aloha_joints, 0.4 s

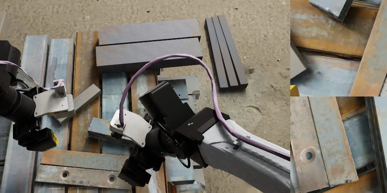R joints 40 104 68 -27 -22 -24, 283 39 82, 9 56 -82, 94 -32 -12, 94. L joints 2 104 76 -60 23 76, 339 227 92, 5 -38 -92, -97 -25 5, 71. Camera 48 9 735, 50 1 -86, 1 -100 0
[0.029, 1.811, 1.327, -1.043, 0.394, 1.329, 0.76, 0.696, 1.816, 1.189, -0.464, -0.389, -0.411, 0.99]

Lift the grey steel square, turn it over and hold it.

[-0.004, 1.866, 1.463, -0.960, 0.304, 0.880, 0.76, 0.585, 1.680, 1.005, -0.091, -0.600, -0.112, 1.00]
